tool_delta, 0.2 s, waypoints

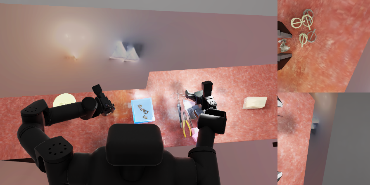R 339 1120 455, -18 57 80, 97 -2 23, 107. L -169 1245 340, 0 100 0, 89 -1 46, 32. Camera 1259, 1 94 35, 100 -1 0

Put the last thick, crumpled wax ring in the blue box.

L500500500500500500484
